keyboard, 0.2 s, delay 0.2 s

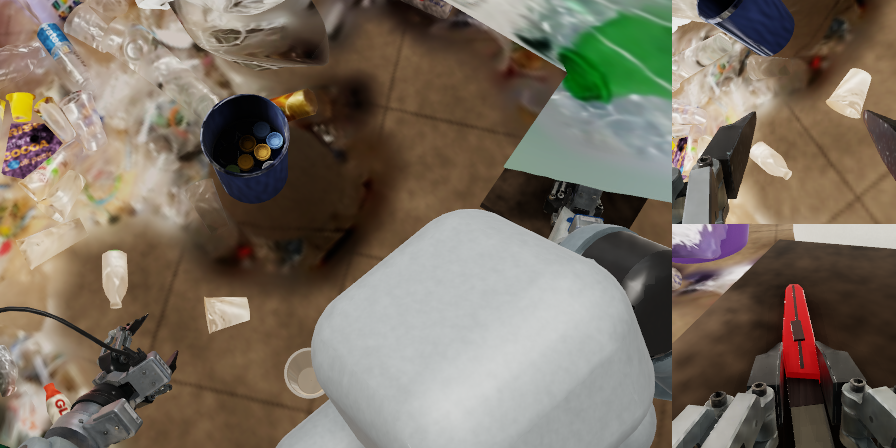R 408 1334 547, 20 42 89, 98 1 -22, 21. L -258 1212 229, 26 66 70, 56 49 -67, 70. Camera 1484, 0 95 31, 100 0 0

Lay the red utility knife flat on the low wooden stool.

R> z13 L> d11 f8 s4 k1 l1
